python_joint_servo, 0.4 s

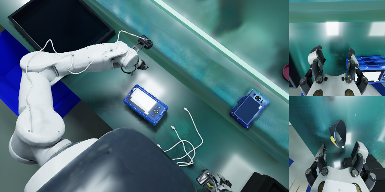R joints -38 3 8 -120 -59 -33 33, 259 -363 52, 14 16 -98, 99 -12 12, 86. L joints 43 -35 -35 -98 22 34 -61, 471 304 101, 37 -1 -93, 0 -100 0, 77. Camera 182 16 1020, 18 16 -97, 67 -75 0
right.servo_j([-0.663, 0.052, 0.138, -2.095, -1.028, -0.579, 0.579])
right.gripper.move(0.086)
left.servo_j([0.742, -0.619, -0.619, -1.710, 0.385, 0.594, -1.060])
left.gripper.move(0.077)

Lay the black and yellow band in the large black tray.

right.servo_j([-0.696, -0.027, 0.105, -2.034, -1.071, -0.529, 0.565])
left.gripper.move(0.078)
